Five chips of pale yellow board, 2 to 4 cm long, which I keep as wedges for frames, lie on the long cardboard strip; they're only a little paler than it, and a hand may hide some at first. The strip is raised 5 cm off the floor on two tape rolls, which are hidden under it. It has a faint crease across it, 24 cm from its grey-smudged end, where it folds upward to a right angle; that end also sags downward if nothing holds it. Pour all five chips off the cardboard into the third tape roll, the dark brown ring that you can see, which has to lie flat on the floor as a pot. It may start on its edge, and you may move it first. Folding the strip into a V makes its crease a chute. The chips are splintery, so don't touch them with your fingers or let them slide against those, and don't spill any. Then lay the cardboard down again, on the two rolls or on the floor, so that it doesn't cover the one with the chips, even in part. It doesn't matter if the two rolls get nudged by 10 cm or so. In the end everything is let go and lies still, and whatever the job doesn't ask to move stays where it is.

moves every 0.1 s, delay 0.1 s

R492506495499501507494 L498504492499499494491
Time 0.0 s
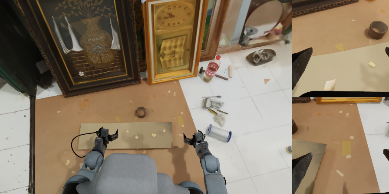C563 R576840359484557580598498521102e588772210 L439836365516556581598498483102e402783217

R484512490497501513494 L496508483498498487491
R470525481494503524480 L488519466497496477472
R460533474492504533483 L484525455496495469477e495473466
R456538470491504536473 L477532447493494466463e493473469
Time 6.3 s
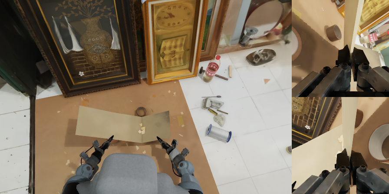C563 R519861355444532576550587500003e568789220 L443848354548529583549413502003e400781214

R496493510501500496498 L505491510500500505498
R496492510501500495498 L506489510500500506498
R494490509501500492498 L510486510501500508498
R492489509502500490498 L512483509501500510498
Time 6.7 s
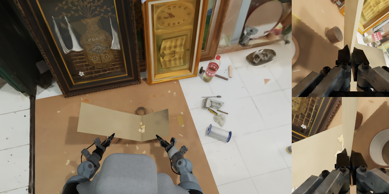C563 R518860358446537576556583500003e567789221 L445845357546533582556417502003e400781214

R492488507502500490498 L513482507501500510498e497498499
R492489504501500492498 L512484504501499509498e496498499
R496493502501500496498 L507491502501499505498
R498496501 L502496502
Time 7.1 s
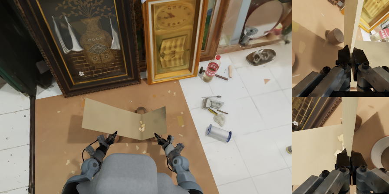C563 R515857360451543576567574501003e566789220 L450840359541539582566425502003e400781214

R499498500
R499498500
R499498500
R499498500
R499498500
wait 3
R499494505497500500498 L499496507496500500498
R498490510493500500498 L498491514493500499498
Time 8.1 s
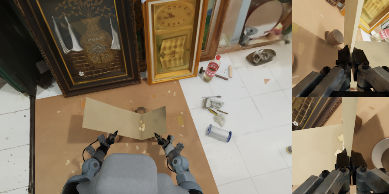C563 R516857360452544576567574500003e566789220 L450839359541540582567425503003e400781215

R497480523489500500498 L497482529489501499498
R497477532485500500498 L497479540485501500498
R498474537484500500498e504512547 L499476545485501500498
R499476536484501499498e510509555 L499479543485500500498e492519566
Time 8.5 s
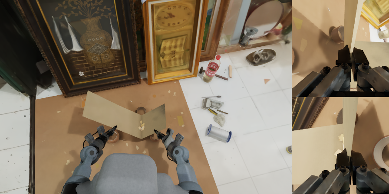C563 R515853367452559565567573484003e565792228 L449836370542556572566427518003e399787227

R499483528488499498498 L500487533487500500498e484508559
R498489521491499499498 L500492526490501501498
R500494514492500499498e517496533 L501498517492501500498
R500492514493500499498e516495531 L501496515493501500498e484495534
